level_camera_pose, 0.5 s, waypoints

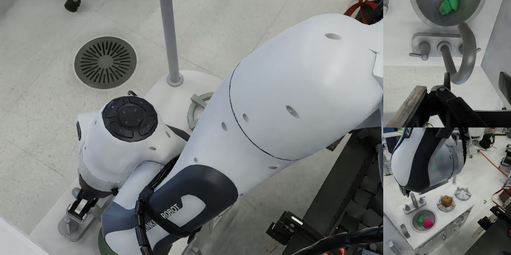R -190 861 265, -33 94 -2, -43 -16 -89, 62. Camera 1061, 0 90 43, 100 0 0
R452715316467594498457484411062

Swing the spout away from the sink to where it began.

R452717318470595500451484414062
